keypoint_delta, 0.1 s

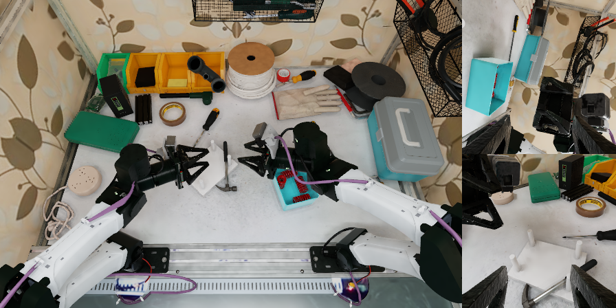R 16 641 358, -90 31 32, 36 10 93, 47. L -93 636 341, 87 20 44, 9 -96 27, 47. Camera 840, -3 87 49, 100 4 0

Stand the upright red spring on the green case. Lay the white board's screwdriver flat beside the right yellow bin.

R531491489549594487546570498 L500498502501494499500503497
